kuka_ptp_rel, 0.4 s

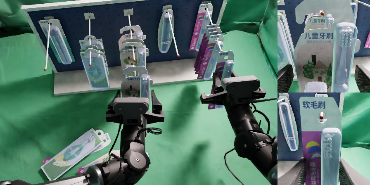R joints 18 77 -42 32 -21 -31, 404 -214 258, 97 10 -24, 11 -99 0, 40. L joints -65 99 -65 -89 -61 67, 352 26 250, 97 -2 -22, -1 -100 0, 83. Camera -8 4 908, 49 2 -87, 0 -100 -2

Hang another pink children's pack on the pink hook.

R: GRIP(28.7)
L: PTP_REL {A1 1.94, A2 1.45, A3 -1.07, A4 1.17, A5 1.66, A6 -0.56}
L: GRIP(70.5)
